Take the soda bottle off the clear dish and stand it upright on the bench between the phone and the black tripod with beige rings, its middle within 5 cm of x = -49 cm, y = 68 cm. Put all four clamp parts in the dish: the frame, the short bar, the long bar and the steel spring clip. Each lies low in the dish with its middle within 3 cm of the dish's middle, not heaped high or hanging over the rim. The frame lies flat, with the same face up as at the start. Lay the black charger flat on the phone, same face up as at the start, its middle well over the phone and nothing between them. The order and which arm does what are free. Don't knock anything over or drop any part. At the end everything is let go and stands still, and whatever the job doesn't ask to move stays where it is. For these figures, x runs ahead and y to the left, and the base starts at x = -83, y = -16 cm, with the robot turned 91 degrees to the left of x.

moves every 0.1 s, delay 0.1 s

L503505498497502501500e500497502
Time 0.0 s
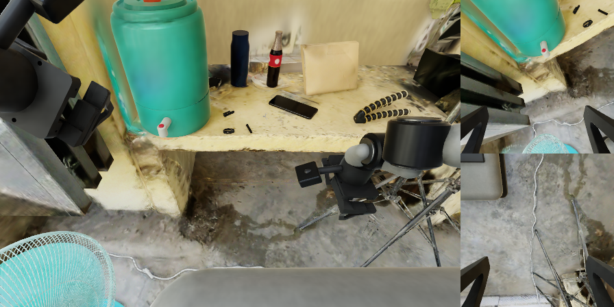C545 R562609324501600504499496600089e617523268 L452536317498559581586542471089e429512202

L511519492488505502500e498491508
L519536481476510503500e497483517
L524547469466513504500e497476524
L521548458461512505500e498473529
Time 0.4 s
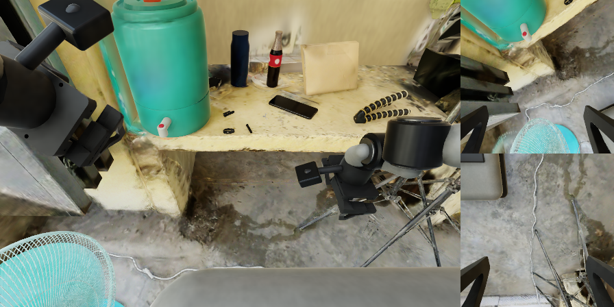C545 R562609324501600504499496600089e617523268 L457545312503576565582536455089e428508206

L517543450460510506500e500473531
L512532449464507505500e503476528
L507519457471504504500e504481522
L504508473482502503500e503487515
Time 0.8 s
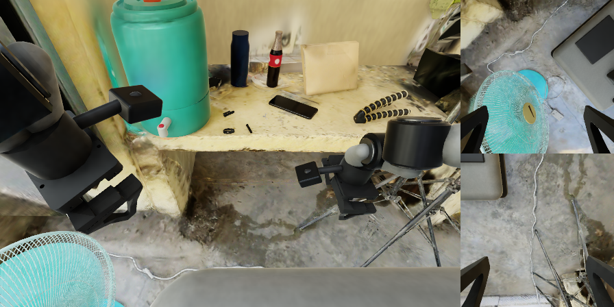C545 R562609324501600504499496600089e617523268 L462561293502598519573511433089e428499216

L502503488492501501500e502493508
L502501496
hold
hold
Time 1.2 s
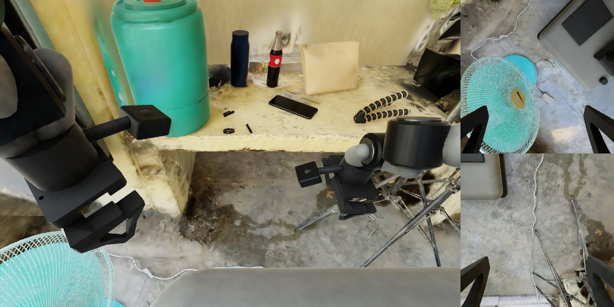C545 R562609324501600504499496600089e617522268 L463562288501600508572505431089e428496219

hold
R502498503e500499499
R507494510502499500500e501496497
R515488521503497499500e502492494
R527481530505495497500e503488490
R537473536506494495500e503485487
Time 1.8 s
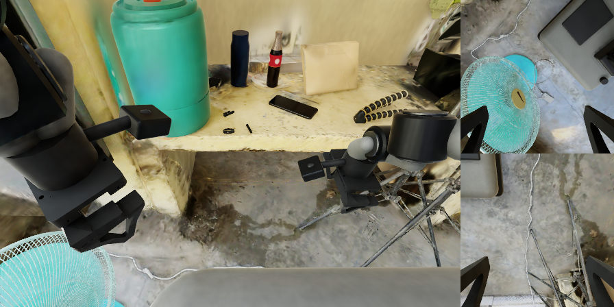C545 R564606329500600506495494600089e618521267 L463562288501600508572505431089e429496219

R546465537506493493500e503482484
R554459534505492491500e502480482
R561453530505492488500e501478480
R567448523503492485500e500478479
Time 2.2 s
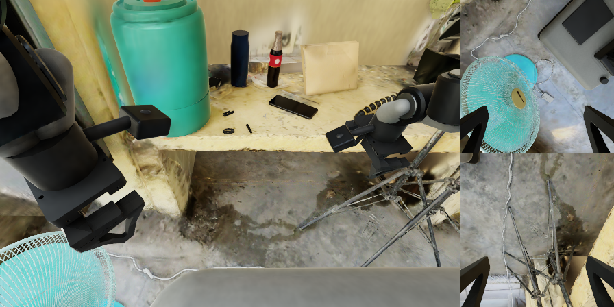C545 R582592343508599515482487598089e619514261 L463562288501600508572505431089e429496219

R569444516502493483500e499479479
R569441508501494481500e498480480
R565443501499495481500e497481481
R559447495498497482500e497484483
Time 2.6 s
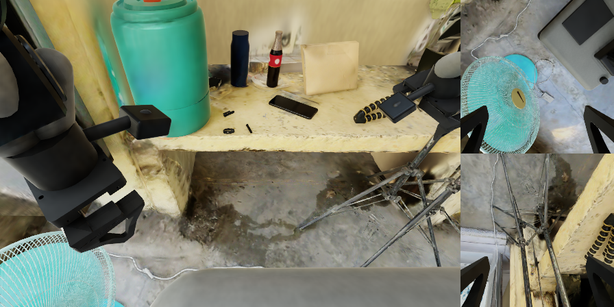C545 R607570350529594519468490594089e618506253 L463562288501600508572505431089e429496219

R549453493498499485500e497487486
R537462493498499488500e498490489
R523478494498500493500e499494493
R510490497500500497500e500497497
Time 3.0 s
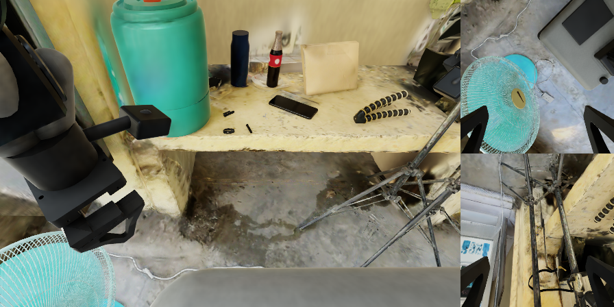C545 R624554348545587518465499594089e617502248 L463562288501600508572505431089e429496219

R503498499
R501502499
R498502500
hold
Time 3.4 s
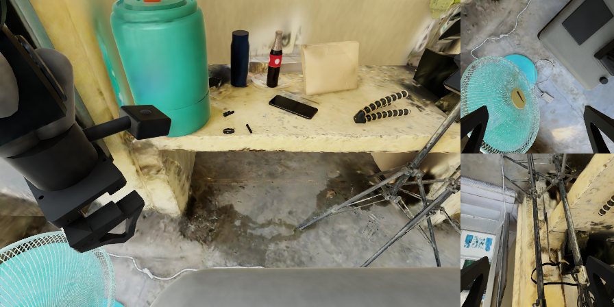C545 R627552347547586518466500594089e617501248 L463562288501600508572505431089e429496219

hold
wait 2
B504497505
B509495510
B513492514
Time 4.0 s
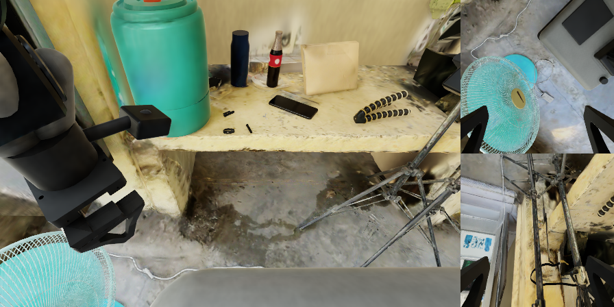C545 R626552348547586518465500594089e617501248 L463562288501600508572505431089e429496219

B516490517
B516489518
B516489517
B516489517
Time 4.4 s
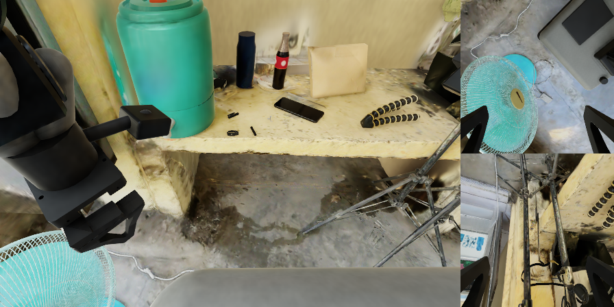C545 R625553349547586518465500594089e615502249 L461563290501600508572505431089e426497221

B516489517
B517489517
B517489517
B517489517
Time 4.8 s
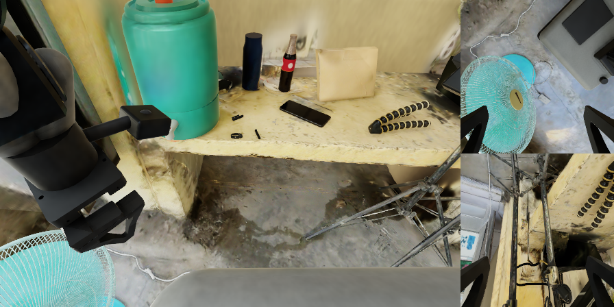C545 R625557349547586518464500593089e616506249 L462567289501600508573505431089e428501220

B516489517
B516489517
B516489518
B516489518
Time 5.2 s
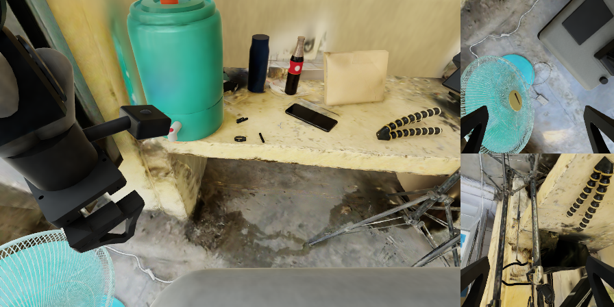C544 R626554345547586518465500594089e617503246 L463565286501600508572505431089e428498217

B516489518
B516489517
B516489517
B517489517
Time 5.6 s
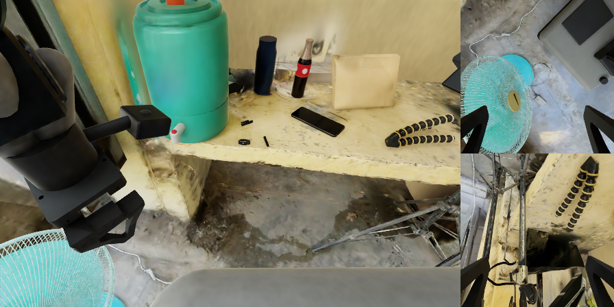C545 R625554349547586518464500593089e617503250 L462565289501600508573505432089e428498220

B517489517
B517489517
B516489517
B516489517
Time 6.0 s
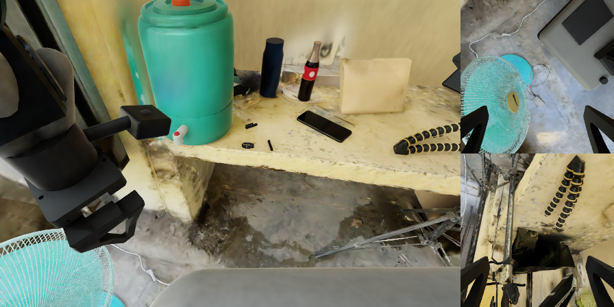C546 R625558348547586518465500594089e616506248 L462568288501600508572505431089e427501220

B516489517
B516490517
B516489518
B516489518
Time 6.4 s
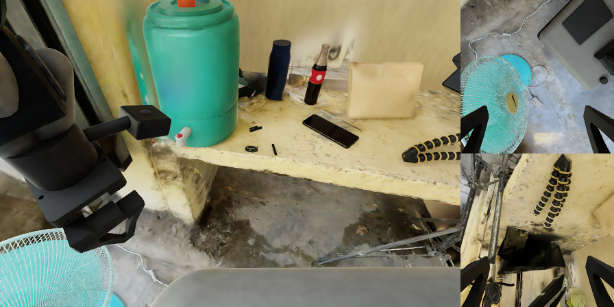C545 R627552346547586518465500594089e618501246 L464562286501600508572505431089e429496217

B516489518
B516489517
B516489517
B516489517
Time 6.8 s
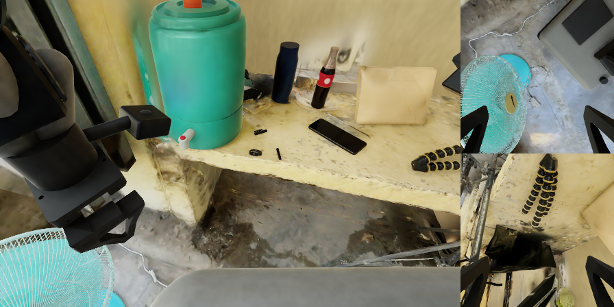C545 R625556347547586518466500594089e616505247 L462566288501600508572505431089e427500220

B516489517
B517489517
B517489517
B517489517
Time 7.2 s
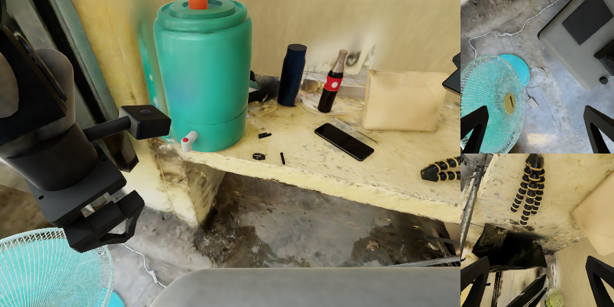C544 R624555347547586518465500594089e615504248 L461565288501600508572505431089e426499219

B516489518
B516489518
B516489517
B516489517
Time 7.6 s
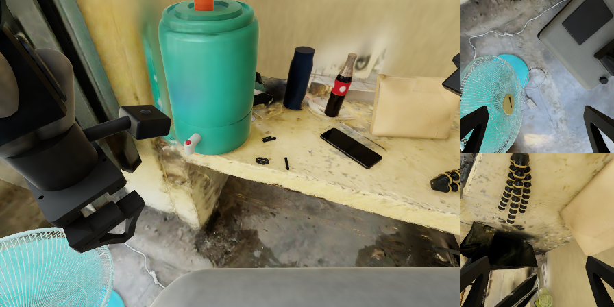C545 R626556349547586518466500594089e616505249 L463566291501600508572505430089e427500223

B516489517
B516489517
B516489517
B516489517
